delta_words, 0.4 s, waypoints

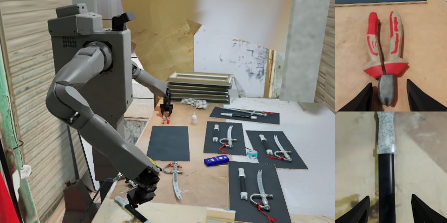R -134 859 1192, -31 87 39, 78 -1 63, 51. L -13 899 2365, -6 60 -79, -100 -1 7, 43. Camera 914, 0 34 94, 100 0 0

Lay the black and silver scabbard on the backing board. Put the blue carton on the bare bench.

R open 1 L right 10 up 34 near 33 tipaway 5 cw 5 open 35
